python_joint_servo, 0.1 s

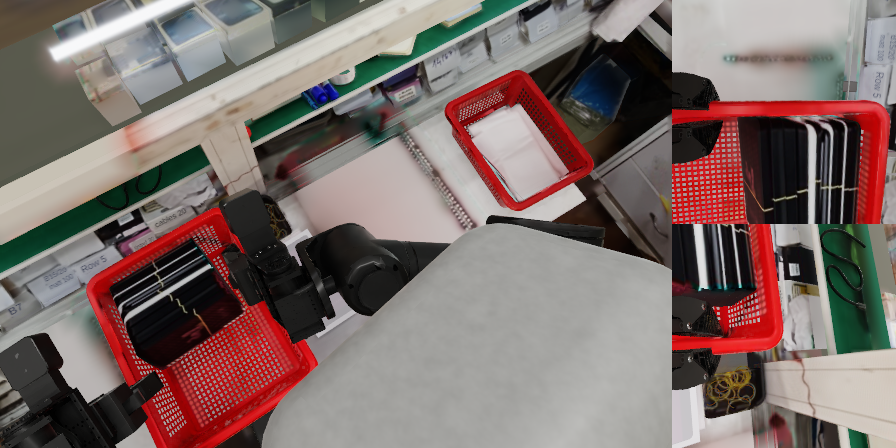R joints -24 -13 59 -111 -80 27 -78, 395 89 127, 60 17 -78, 7 -98 -16, 6. L joints -74 98 -106 -138 122 24 43, 263 292 127, 27 -15 -95, 7 -98 17, 6. Camera 149 38 889, 26 -13 -96, -45 -89 0
right.servo_j([-0.425, -0.235, 1.036, -1.935, -1.398, 0.478, -1.369])
right.gripper.move(0.006)
left.servo_j([-1.296, 1.715, -1.855, -2.410, 2.124, 0.418, 0.742])
left.gripper.move(0.006)

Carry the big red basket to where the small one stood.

right.servo_j([-0.449, -0.127, 1.071, -1.839, -1.364, 0.466, -1.378])
right.gripper.move(0.000)
left.servo_j([-1.305, 1.784, -1.829, -2.344, 2.096, 0.517, 0.649])
left.gripper.move(0.000)
